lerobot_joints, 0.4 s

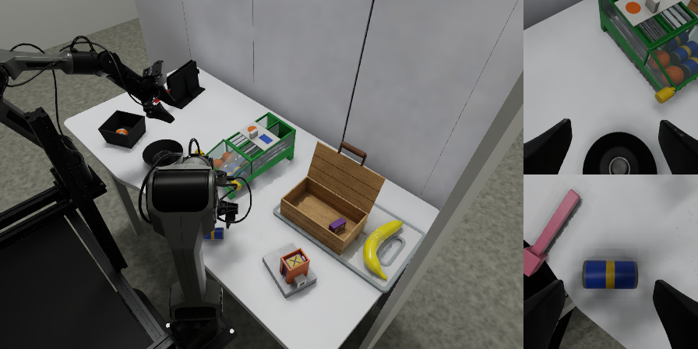R joints 48 90 -42 -5 42 4, 173 -114 64, 7 9 -99, 73 -68 -1, 78. L joints -3 69 -43 -30 36 53, 293 212 191, 52 -38 -77, -59 -81 1, 79. Camera -122 -603 836, 48 49 -73, 72 -70 0
{"right_j1.pos": 47.9, "right_j2.pos": 90.2, "right_j3.pos": -42.4, "right_j4.pos": -5.0, "right_j5.pos": 42.4, "right_j6.pos": 4.2, "right_grip.pos": 78, "left_j1.pos": -3.1, "left_j2.pos": 68.6, "left_j3.pos": -43.2, "left_j4.pos": -29.7, "left_j5.pos": 36.4, "left_j6.pos": 52.9, "left_grip.pos": 80}

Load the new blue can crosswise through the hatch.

{"right_j1.pos": 47.6, "right_j2.pos": 94.2, "right_j3.pos": -40.6, "right_j4.pos": -6.1, "right_j5.pos": 35.6, "right_j6.pos": 5.2, "right_grip.pos": 77, "left_j1.pos": -3.1, "left_j2.pos": 68.6, "left_j3.pos": -43.2, "left_j4.pos": -29.7, "left_j5.pos": 36.4, "left_j6.pos": 52.9, "left_grip.pos": 80}
